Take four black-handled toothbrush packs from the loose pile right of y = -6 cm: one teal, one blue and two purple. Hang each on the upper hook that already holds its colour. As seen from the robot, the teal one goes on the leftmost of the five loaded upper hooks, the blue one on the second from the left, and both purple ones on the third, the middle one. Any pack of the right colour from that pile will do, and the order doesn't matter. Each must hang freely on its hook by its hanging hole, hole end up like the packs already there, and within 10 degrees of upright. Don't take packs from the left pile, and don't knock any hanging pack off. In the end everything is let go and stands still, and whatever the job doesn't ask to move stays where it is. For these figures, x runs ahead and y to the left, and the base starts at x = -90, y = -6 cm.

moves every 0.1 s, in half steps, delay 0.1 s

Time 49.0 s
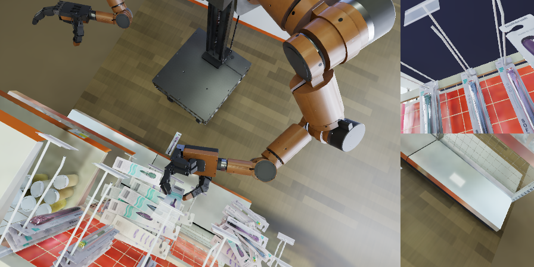C580 R324721424468571437587495450150e383673494 L485662229468465412421459545044e610662289 E524529

L514490517491516498500e519474477
L505496505498506500500e506490490
hold
hold
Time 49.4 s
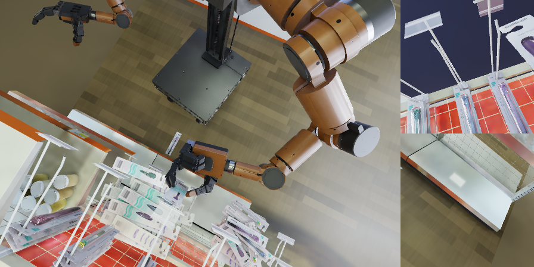C580 R324721424468571437587495450150e383673494 L487660232458460418426463556044e614656284 E524529

hold
hold
L502492491496500501495
L506484482494500501495
L506484484494500501500
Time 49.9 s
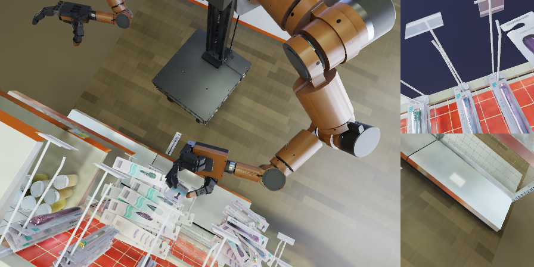C580 R324721424468571437587495450150e383673494 L488659231459459419426464557039e614656284 E524529

L504484484494500501496
L506480482495500503500
L505482486495500503500e492506502
L503480495500498500500e500502502
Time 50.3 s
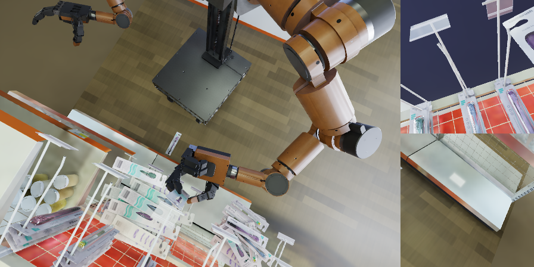C580 R324721424468571437587495450150e383673494 L489655228459454421427465558033e614655282 E524529

L502474500505498497500
L502480501
L502478501502500500500
L503474503506500499500
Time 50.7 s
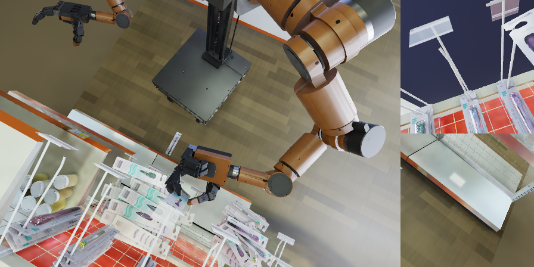C580 R324721424468571437587495450150e383673494 L489651228459457420426464557034e615654281 E524529

L503476503
L500490502
hold
hold
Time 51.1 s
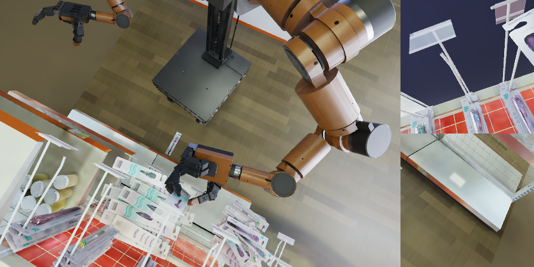C580 R324721424468571437587495450150e383673494 L490647228459459419425464556034e616652280 E524529

hold
L497494497502502500500
L493492496504502501500
L493490496505502503500
L492490494505504503500
L492494494e480510501
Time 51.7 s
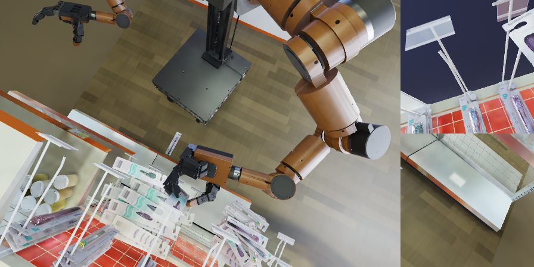C580 R324721424468571437587495450150e383673494 L489646227458461418427461556034e615652278 E524529

L492496494e483514504
L494496491
L494502491
L491504490
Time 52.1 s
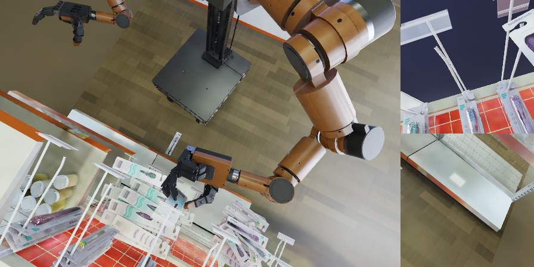C580 R324721424468571437587495450150e383673494 L487646225458461418427460556034e612653278 E524529

L491504490
L490506486499500502500
L487506482497500503500
L485506479495500503500
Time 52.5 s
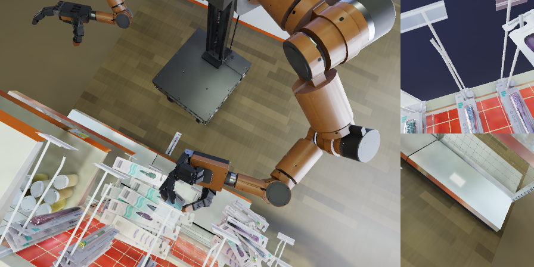C580 R324721424468571437587495450150e383673494 L485647223458460419428460557034e608654277 E524529

L485506479495500503500
L487502479
L486500477498500500500
L490500484
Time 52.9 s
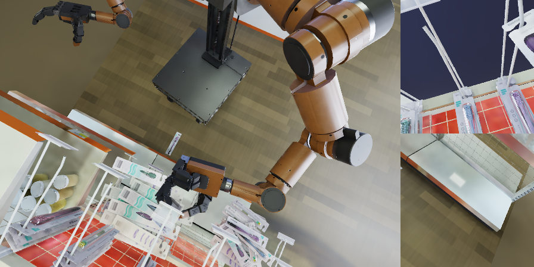C580 R324721424468571437587495450150e383673494 L482648218459457420428461558034e603654275 E524529

L492500485499500502500
L489500482
L490498484
L492498485498500500500
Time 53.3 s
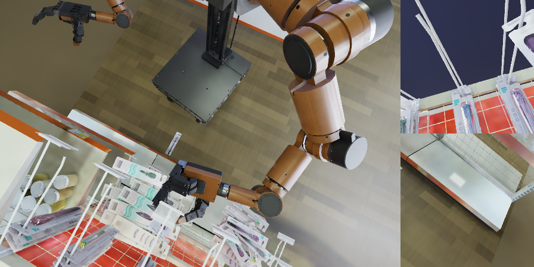C580 R324721424468571437587495450150e383673494 L480648214459456420429461558034e599653273 E524529

L492500485
L490500486
L491498490498500500500
L493498489
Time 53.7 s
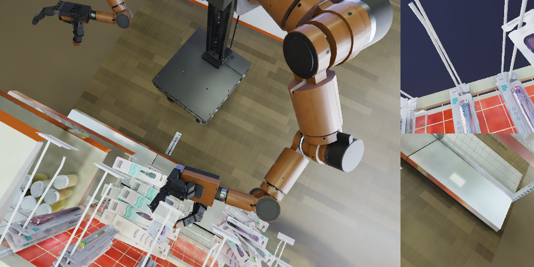C580 R324721424468571437587495450150e383673494 L478649211459455421429461559033e595652271 E524529

L495500489
L494500491
L494500493
L496498493498500500500
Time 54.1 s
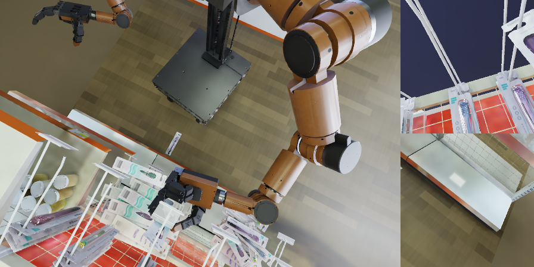C580 R324721424468571437587495450150e383673494 L477649209459454421429462559033e593652270 E524529

L496498493
L497500495
L497500497
L497500497
